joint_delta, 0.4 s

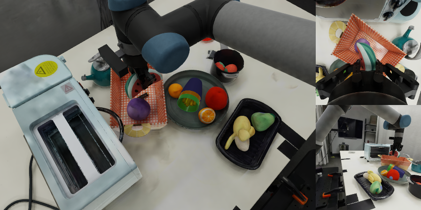R joints -186 -55 74 -109 -90 -95, 726 58 148, 0 0 -100, 100 -2 0, 41. Camera 410 249 677, 35 -30 -89, -65 -76 0

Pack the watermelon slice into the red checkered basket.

R498585364553501397460
